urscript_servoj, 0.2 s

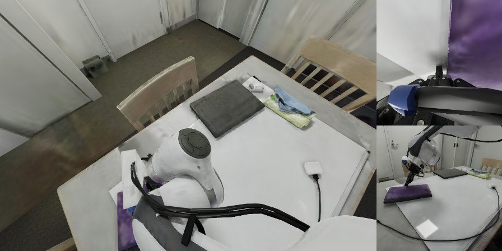R joints 8 68 13 -64 26 149 106, 787 292 21, 23 47 -85, -90 43 0, 0. Camera 655 194 544, 34 -29 -89, -65 -76 0
servoj([0.1419, 1.1868, 0.2330, -1.1191, 0.4467, 2.5959, 1.8464])
rq_move(255)

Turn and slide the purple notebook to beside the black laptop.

servoj([0.2200, 1.0848, 0.1584, -1.2518, 0.3799, 2.5641, 1.9105])
